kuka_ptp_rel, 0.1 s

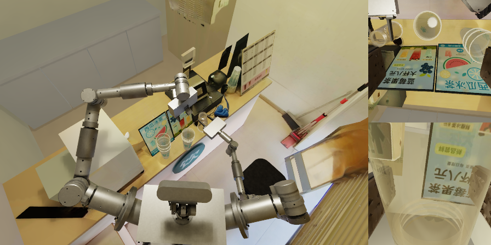R joints 116 -114 -67 -57 95 44 62, 633 -118 193, 71 71 -5, -70 69 -15, 60. L joints -27 73 -14 -75 -113 88 56, 452 13 499, 8 -7 -99, -69 72 -10, 78. Camera -117 7 1362, 51 1 -86, 5 -100 2

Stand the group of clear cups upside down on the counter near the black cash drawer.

R: PTP_REL {A1 0.22, A2 -0.27, A3 0.92, A4 0.70, A5 0.50, A6 0.94, A7 0.74}
R: GRIP(55.6)
L: GRIP(77.7)
